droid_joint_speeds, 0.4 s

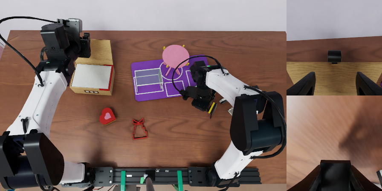R joints 9 113 71 -61 14 -47, 293 -248 45, -18 -28 -94, 84 -55 0, 29. L joints 3 95 74 -10 8 5, 500 266 251, 85 -7 -52, -8 -100 -1, 45. Camera 67 36 793, 35 -1 -94, 0 -100 1

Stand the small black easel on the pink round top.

[-0.02, -0.10, 0.01, 0.03, -0.07, 0.01, 1.00, 0.00, 0.00, 0.00, 0.00, 0.00, 0.00, 0.52]
